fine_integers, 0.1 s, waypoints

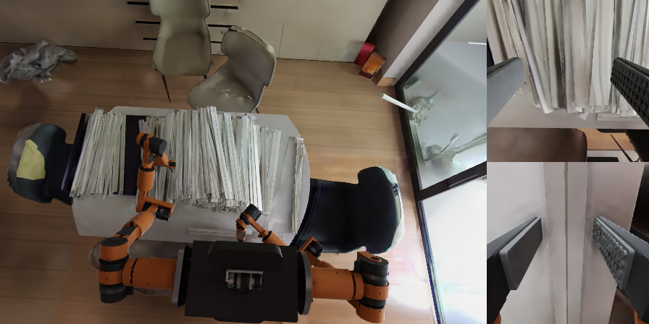R 200 13 14, 0 0 -100, -100 0 0, 46. L 452 396 228, -1 -1 -100, 1 -100 1, 73. Camera 14 14 1463, 38 0 -93, 5 -100 2
20030,1290,1366,-22164,22214,-51,4617,45163,39584,22769,31359,143,-159,7260

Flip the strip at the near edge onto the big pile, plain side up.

20020,1297,1368,-22142,22171,-83,4842,45156,39598,22770,31364,127,-145,7260
